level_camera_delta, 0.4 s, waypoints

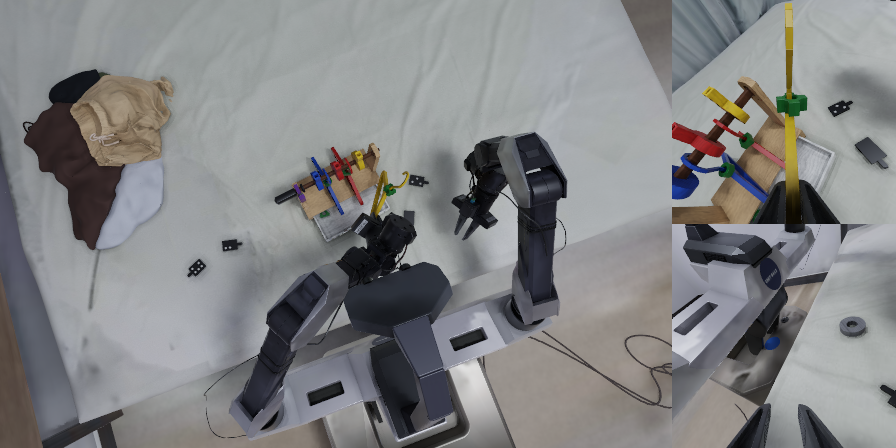R 323 1159 151, -30 66 -68, -66 37 65, 20. L 96 1109 184, -1 75 66, 82 38 -42, 9. Camera 1302, 0 99 15, 100 0 0

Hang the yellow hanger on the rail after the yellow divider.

R500500500500500500501 L534517489525445480491
